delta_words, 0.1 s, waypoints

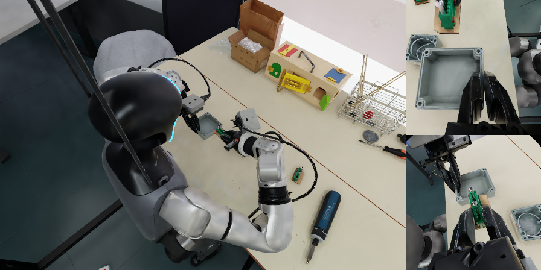R 66 552 364, -56 50 66, 77 2 64, 14. L -18 584 404, 45 71 -54, -76 -2 -65, 4. Camera 725, 0 83 55, 100 0 0

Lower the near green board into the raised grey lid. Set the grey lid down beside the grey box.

R left 30 down 1 away 38 tipleft 1 close 14 L right 0 tipaway 0 close 4
